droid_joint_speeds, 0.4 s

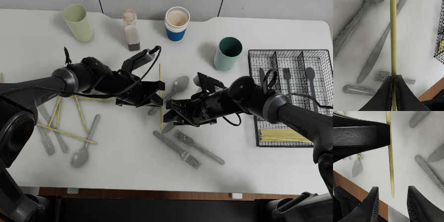R joints 28 97 -46 62 40 -21, 230 -29 132, -2 67 -74, -2 -74 -67, 28. L joints -26 109 -56 -69 41 27, 286 12 111, 0 -68 -73, 1 -73 68, 3. Camera -1 -1 845, 33 -1 -94, 1 -100 2

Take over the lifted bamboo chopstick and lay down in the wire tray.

[0.00, 0.00, 0.01, 0.02, -0.01, -0.02, 0.71, 0.00, 0.00, 0.00, 0.00, 0.00, 0.00, 1.00]
